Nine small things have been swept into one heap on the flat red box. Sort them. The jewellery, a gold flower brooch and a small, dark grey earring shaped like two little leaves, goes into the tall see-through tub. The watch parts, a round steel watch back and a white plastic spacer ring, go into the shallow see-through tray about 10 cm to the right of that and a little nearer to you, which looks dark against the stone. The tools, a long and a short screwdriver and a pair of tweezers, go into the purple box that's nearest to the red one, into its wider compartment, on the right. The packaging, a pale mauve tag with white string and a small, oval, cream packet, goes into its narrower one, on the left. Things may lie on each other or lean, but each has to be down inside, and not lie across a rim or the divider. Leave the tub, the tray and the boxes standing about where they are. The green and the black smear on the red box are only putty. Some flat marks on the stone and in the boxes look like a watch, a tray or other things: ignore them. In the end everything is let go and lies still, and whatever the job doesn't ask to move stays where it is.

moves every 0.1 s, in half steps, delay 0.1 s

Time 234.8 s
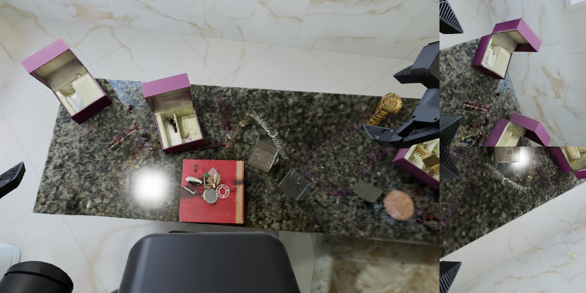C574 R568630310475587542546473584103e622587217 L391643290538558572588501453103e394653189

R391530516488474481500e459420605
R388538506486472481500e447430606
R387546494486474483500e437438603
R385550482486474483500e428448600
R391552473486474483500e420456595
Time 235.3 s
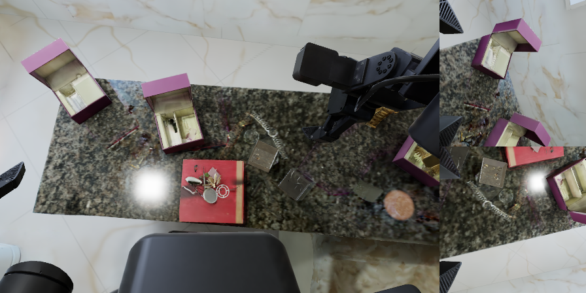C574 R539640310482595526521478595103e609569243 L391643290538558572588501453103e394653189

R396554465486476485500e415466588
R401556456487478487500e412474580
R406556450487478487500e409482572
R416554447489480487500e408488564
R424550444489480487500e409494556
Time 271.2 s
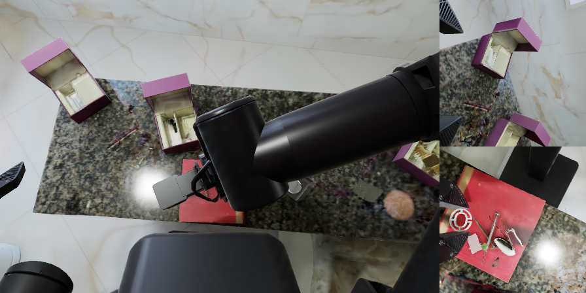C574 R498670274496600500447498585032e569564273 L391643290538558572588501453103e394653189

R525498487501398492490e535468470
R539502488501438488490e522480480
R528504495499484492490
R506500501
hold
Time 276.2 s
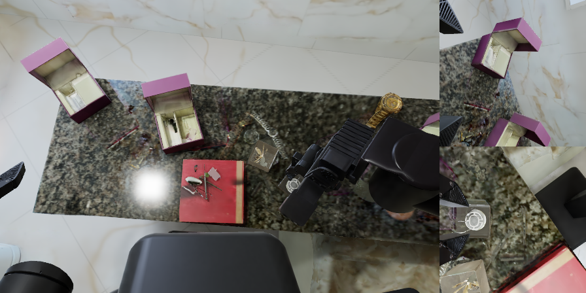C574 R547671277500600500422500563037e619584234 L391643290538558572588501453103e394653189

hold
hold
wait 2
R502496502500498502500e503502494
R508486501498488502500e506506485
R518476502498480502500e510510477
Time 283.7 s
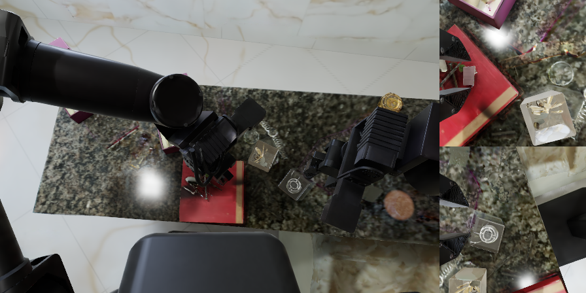C574 R556663277500600500409500541037e622587226 L495676283499600501571501430037e422575287

L506522503
L502522502
L500520500
L500516500e494522505
L500510500e492522505
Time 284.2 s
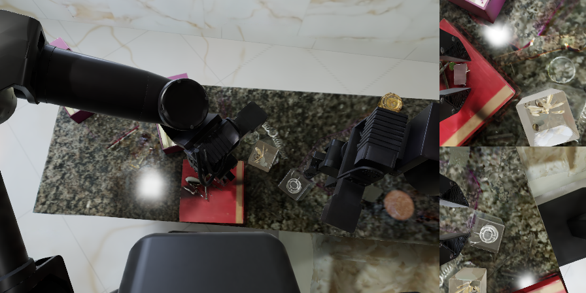C574 R556663277500600500409500541037e622587226 L496681284499600500570501428037e424578288

L502506500
L502502504502500498462
L502500504502500498462
L500502502500500500472
L500502502500500500472
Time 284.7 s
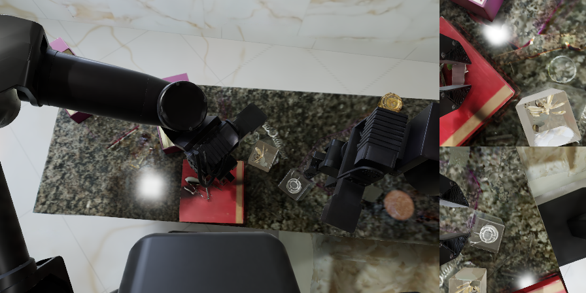C574 R556663277500600500409500541037e622587226 L496681283500600500570500428029e423580289

L500502502500500500472
L500496502
L500490502
L500478502
L500468504
L501466506
L500466504
L502466504
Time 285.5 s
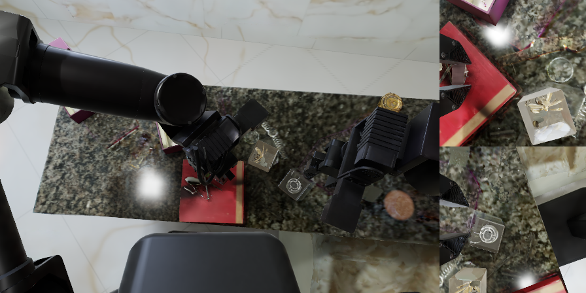C574 R556663277500600500409500541037e622587226 L496675283499600499570500429029e422577288

L502466504e491492495
L500476504e492498497
L502478502
L500474502
L502466504
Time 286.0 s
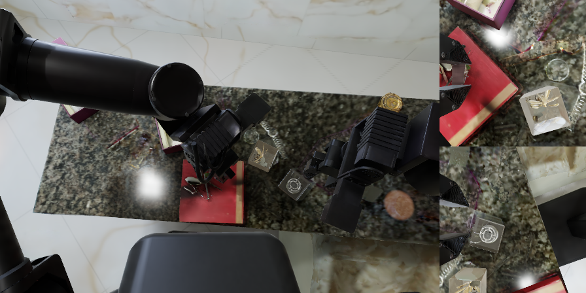C574 R556663277500600500409500541037e622587226 L496669283499600499570500428029e421575287

L503466506
L503474506
L501486506
L500494504
L500496504
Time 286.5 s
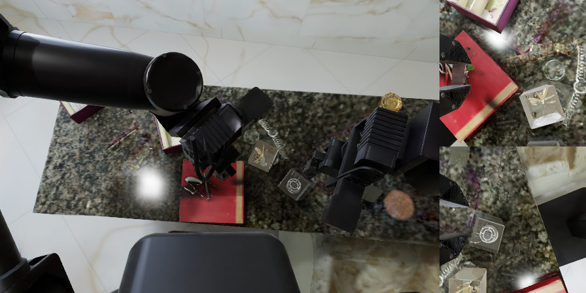C574 R556663277500600500409500541037e622587226 L496665283500600500570500428029e420572286

L500498502
L502498502
L502498502
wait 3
L500500504e498500500
L499502512504506496490e494500499
L498504522507514493490e490498497
L493506529509520491490e485498496
L486508538511526493490e481498494
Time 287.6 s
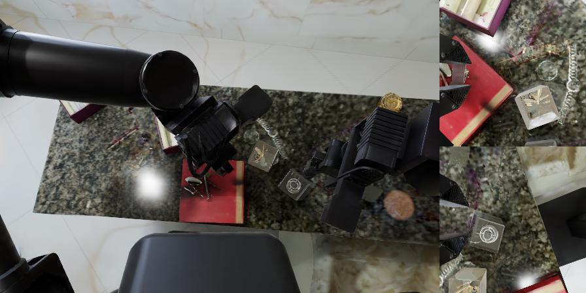C574 R556663277500600500409500541037e622587226 L496665288505600505563501422029e418572285

L475510545512528495490e479498494
L463510550510528499490e477500492
L447510554511526505490e475500493
L437510555511524509490e475500493
L430508556509522511490e475498491
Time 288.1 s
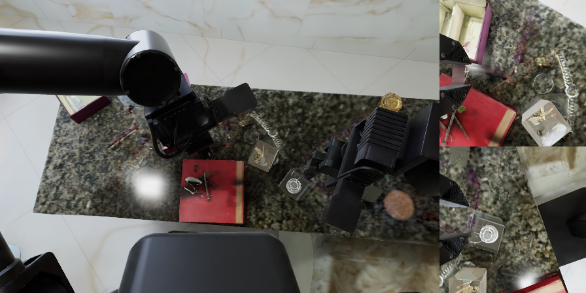C574 R556663277500600500409500541037e622587226 L485668301506599514540511409029e413571284

L425506554507516513490e477498490
L425502550508512515490e481500492
L430500544506508515490e483500494
L447498532503504512490e489500495
L468498518503502508490e494500497
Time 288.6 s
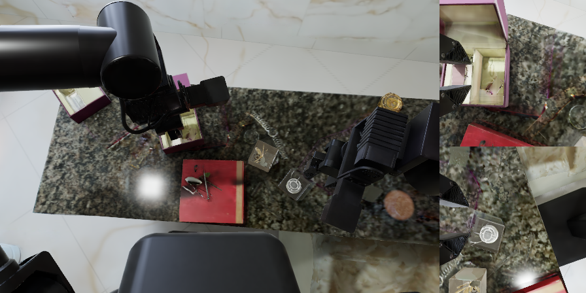C574 R556663277500600500409500541037e622587226 L468668314496598520527520406029e409571282

L485500506e496500498
L494502501
hold
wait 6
L500512500
L500524498
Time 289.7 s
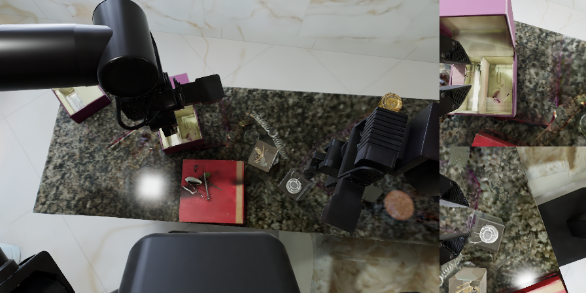C574 R556663277500600500409500541037e622587226 L466669315494598521526522406029e408571282

L500520496
L500520496e506494499
L502526500e508494501
L498516500
L500514500
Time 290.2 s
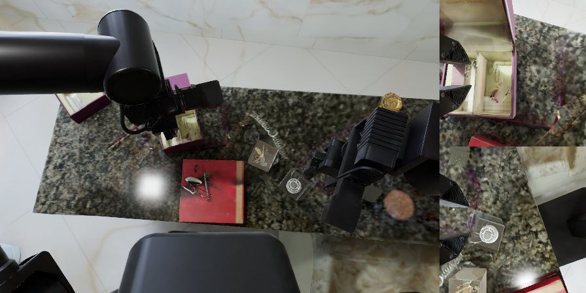C574 R556663277500600500409500541037e622587226 L466674314494598521527522406029e409572282

L504520500
L502528496
L502528498
L502528498
L502526498e506506503
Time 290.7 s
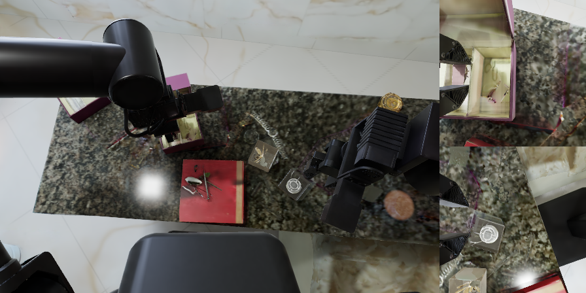C574 R556663277500600500409500541037e622587226 L466680315494598521526522406028e410574283

L500522498e504502504
L500514498
L502506500500500500514
L502504500500500500505
hold
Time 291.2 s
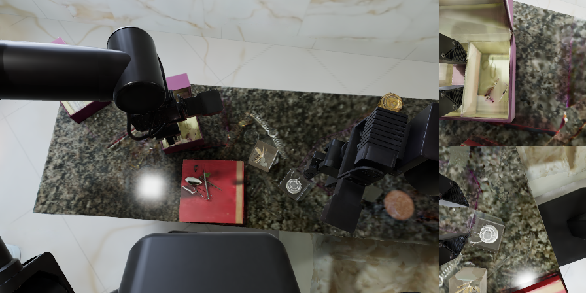C574 R556663277500600500409500541037e622587226 L466683314494598521527521406034e410575284

hold
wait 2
L502496500
L502490500
L500482500
L500474502
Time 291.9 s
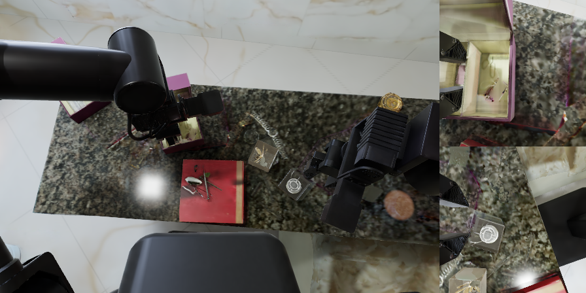C574 R556663277500600500409500541037e622587226 L466682314494598521527522406033e410574284

L502468502
L502466502
L502466502
L502466500
L502466500
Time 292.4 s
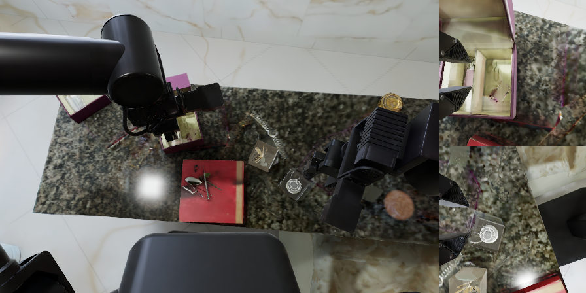C574 R556663277500600500409500541037e622587226 L466675314494598520527521406033e410570282

L502466502
L502472502
L502472502500500498477e503470488
L500470500500500498477e502466486
L496478504502500502483
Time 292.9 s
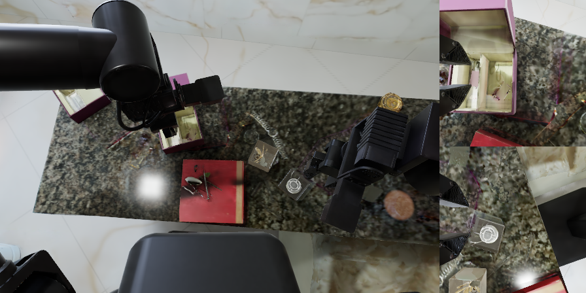C574 R556663277500600500409500541037e622587226 L466668314494598520527521406016e410566280

L500490502500500500494
hold
hold
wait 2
L511502489e506498501
L539510454492502497500e521498506
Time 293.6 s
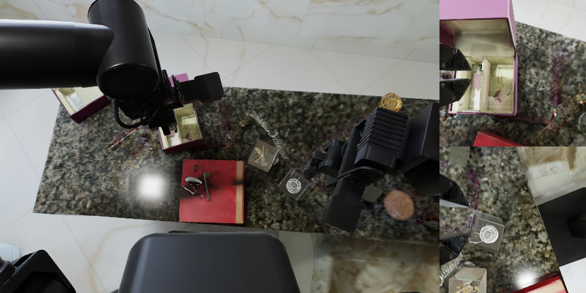C574 R556663277500600500409500541037e622587226 L467667314495598520527521406011e412564280

L569520412483504494500e537498512
L582524387479504492500e548500517
L576522381477502494500e552502517
L559518395480502498500e548502513
L535512430488502501500e535502508
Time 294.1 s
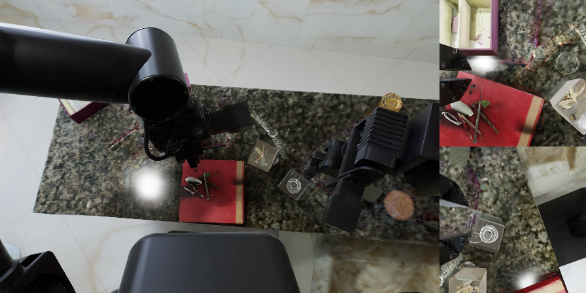C574 R556663277500600500409500541037e622587226 L485671288500600502528502404011e420564282

L513506470e515502504
L503502492
L502502496
L502502496
L502502496
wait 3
L500500500500538500500
L500500500500576500500
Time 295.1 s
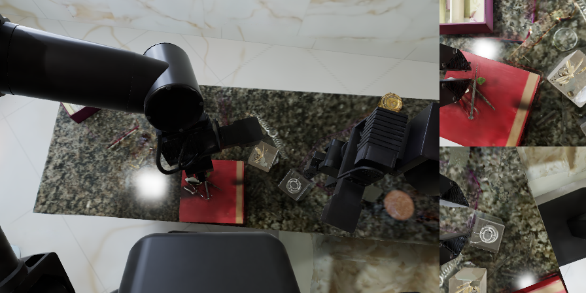C574 R556663277500600500409500541037e622587226 L486672285499600502515502401011e423566284

L505500491496586498500
L507502487496586498500
L505502487496592498500e466480486
L499498490498606500500e462442468
L481494496503616506500e460430460
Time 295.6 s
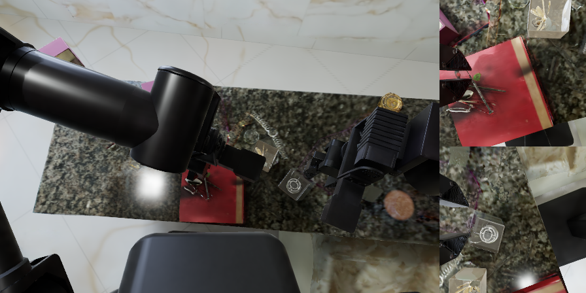C574 R556663277500600500409500541037e622587226 L490673285504600500449502414011e419572285

L469496495505620508500e460440462
L464498498505618510500e464458468
L466500504503606510500
L481510510503556506500
L495520513502508502500
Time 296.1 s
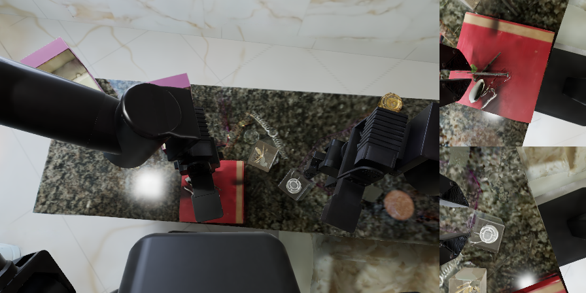C574 R556663277500600500409500541037e622587226 L487672284501600500402501482011e413564280

L507524505
L506524503
L502524502
L498524502
L498520502
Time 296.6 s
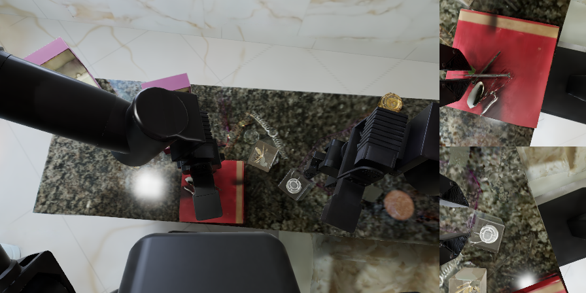C574 R556663277500600500409500541037e622587226 L489678284501600500402501482011e416566282

L498516502
L498512504
L496508504
L496506504500500502489
L496506504500500502489
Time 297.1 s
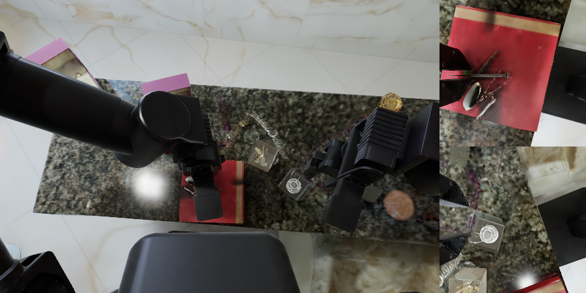C574 R556663277500600500409500541037e622587226 L489680284500600500402500482006e417567283

L498504502500500500495
L498502502
L496502502
L496502502
L496496502
L498490500
L498478500e499480490
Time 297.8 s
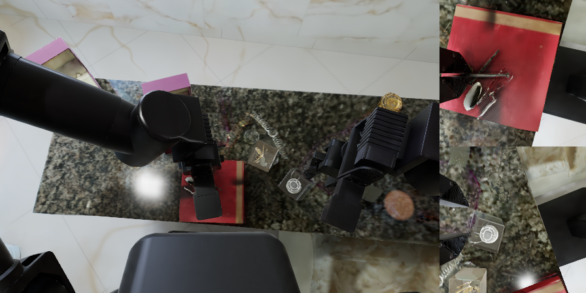C574 R556663277500600500409500541037e622587226 L488680284500600500402500482003e416567283

L502468502
L503466506
L504466502
L504464502
L504464502
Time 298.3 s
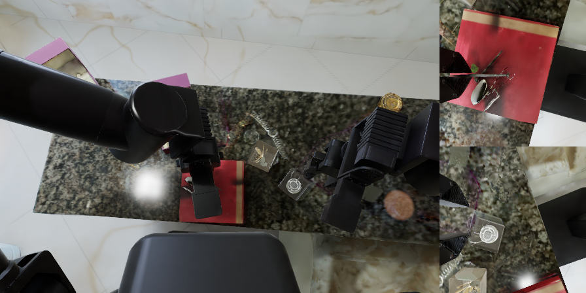C574 R556663277500600500409500541037e622587226 L488673284500600499402500482003e415563280

L504464502
L504464502
L504470502
L504482502
L504490502
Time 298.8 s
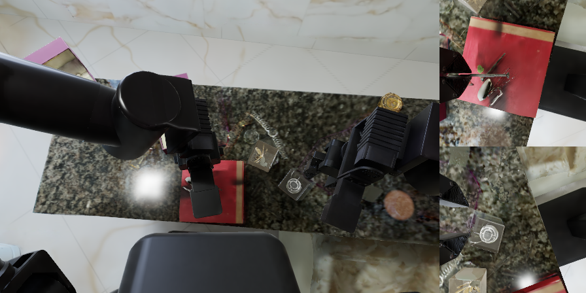C574 R556663277500600500409500541037e622587226 L488667284500600500402500482003e413560278

L504494500
L504494500
L502494500
L502496500
hold
hold
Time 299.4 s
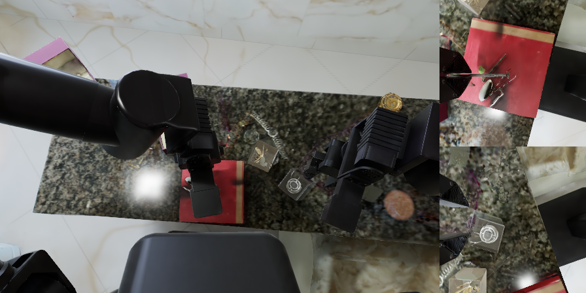C574 R556663277500600500409500541037e622587226 L489666284500600500402500482003e413561278

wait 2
L497500512504496502497e502502502
L491504545511488505497e503510506
L479506583519478510497e503520512
L469506606526468513497e504528518
L464502611527462511497e504534520
L459500603525458509497e504536518
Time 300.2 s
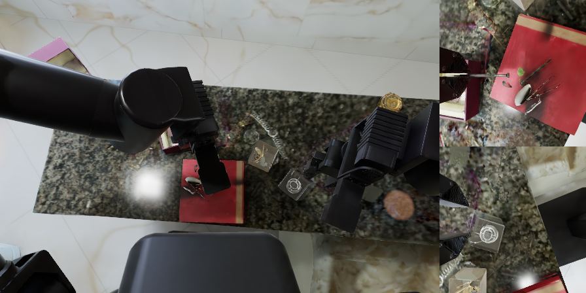C574 R556663277500600500409500541037e622587226 L482666306489598519408498460003e413564281

L459498587523460508497e504534518
L467498564517468506497e503528514
L480500534508480503497e503518510
L493502513502492500497e502508504
hold
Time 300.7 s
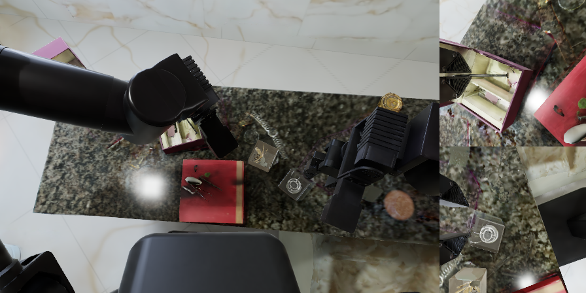C574 R556663277500600500409500541037e622587226 L474665320479594527421500439003e414570283

hold
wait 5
L500512500
L502524498
L500520498
L500520498
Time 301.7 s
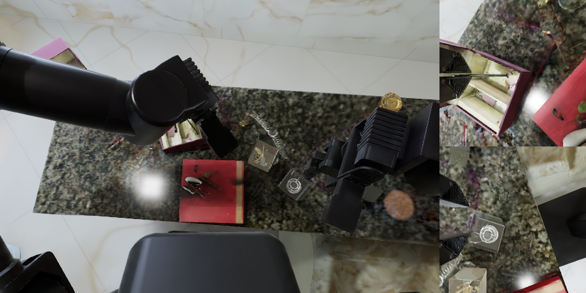C574 R556663277500600500409500541037e622587226 L475668320480594527421500439003e414571284

L500526500
L500520498
L500518496
L500520500
L500526498
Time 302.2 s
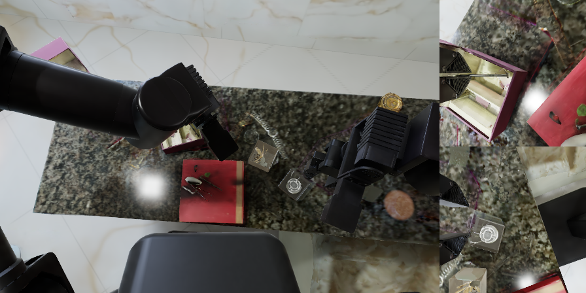C574 R556663277500600500409500541037e622587226 L475673320480594527421501439003e416574285

L500526498
L500516498
L498512498
L500512500
L500508500500500502514
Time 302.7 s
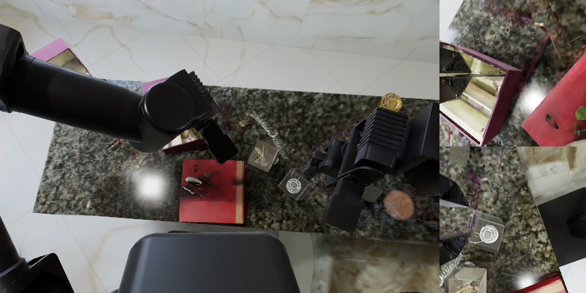C574 R556663277500600500409500541037e622587226 L475677320480594527421501439003e417576286

L500504500500500502506
hold
hold
hold
hold
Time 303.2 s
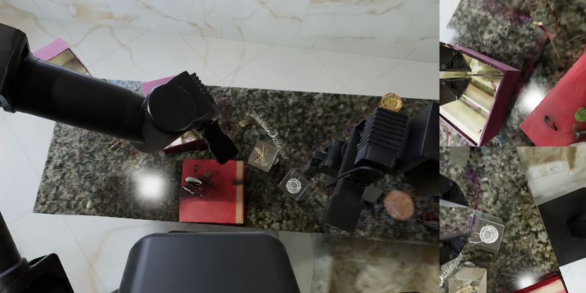C574 R556663277500600500409500541037e622587226 L475677320479594527421500439008e417576287

hold
L498494500
L500490500
L500480500
L502474500
L502470502
L502468500
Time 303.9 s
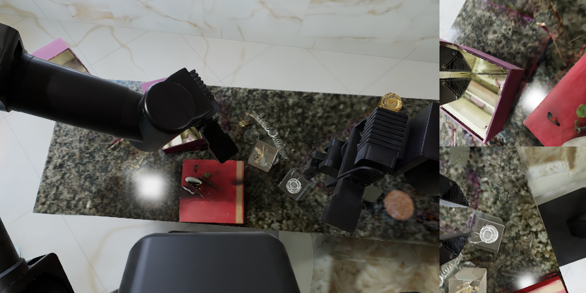C574 R556663277500600500409500541037e622587226 L475673320479594527421499438008e416574286

L502466500
L504468500
L502482502
L502492500
hold
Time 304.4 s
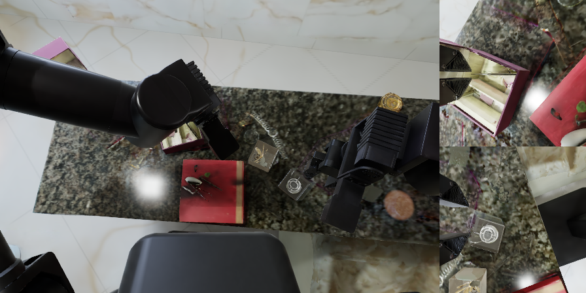C574 R556663277500600500409500541037e622587226 L475668320479594527421500439008e415572285

hold
L519504474495500494500e498506502
L557516409484502482500e503522508
L587526340469502471500e506542515
L584520308463502472500e506556519
L560506327467504477500e506556515
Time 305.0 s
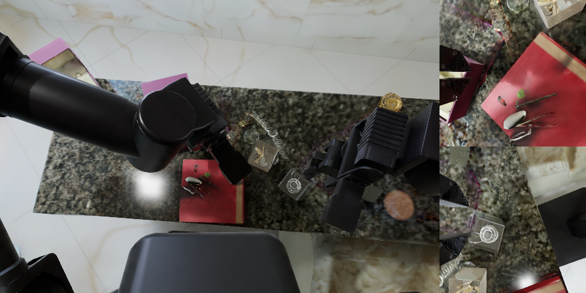C574 R556663277500600500409500541037e622587226 L488672293494599509422501437008e416577286

L534500382478504486500e505540510
L513500450491502495500e503518506
L505500487
hold
hold
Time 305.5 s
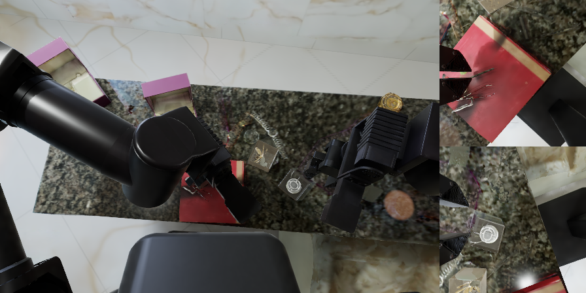C574 R556663277500600500409500541037e622587226 L492672278500600500421500439008e418584289

hold
L502500498500456500505
L502500498500410500505
L510512485498440498500
L507514491502468500500e543516509
L509520487500490500500
L509522491
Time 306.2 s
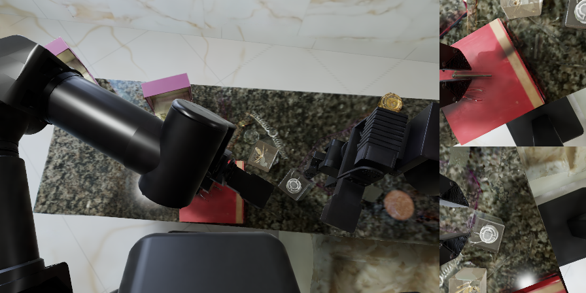C574 R556663277500600500409500541037e622587226 L493675277500600501450501413012e426590291

L505524493
L502524496e508482499
L500520500e506468497
L495510511
L499508506
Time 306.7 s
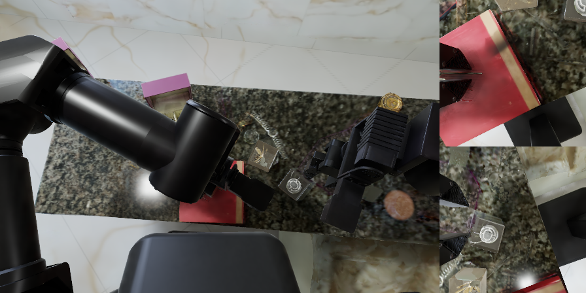C574 R556663277500600500409500541037e622587226 L494680276500600500450500413012e428589291

L500508502e506470497
L500504502500500500488e506470497
L497500506502500502488
L496500502502500502493
hold
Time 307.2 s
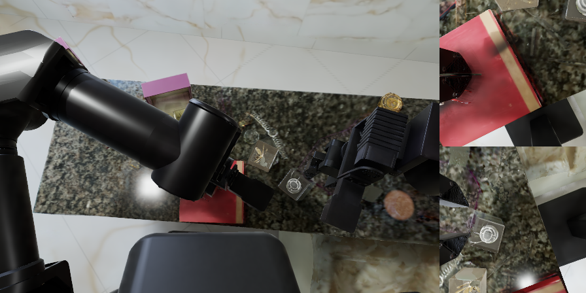C574 R556663277500600500409500541037e622587226 L494681276500600500450500414002e428586291

hold
hold
L498494502
L500488502
L502478502e501452490
L504472502e500438486
